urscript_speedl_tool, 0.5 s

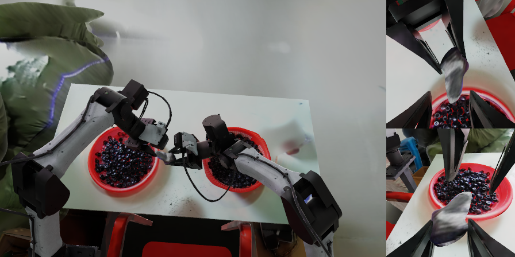R -58 784 268, -92 38 -11, -8 8 99, 39. L -109 751 290, 51 83 -24, -40 -3 -92, 46. Camera 909, 1 90 43, 100 -1 0

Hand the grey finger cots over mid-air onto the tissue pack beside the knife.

speedl(in_tool([-0.053, -0.056, -0.127, -0.29, 0.00, 0.07]), a=5) # right
rq_move(181) # right
speedl(in_tool([-0.046, -0.013, -0.020, 0.11, -0.12, -0.44]), a=5) # left
rq_move(134) # left
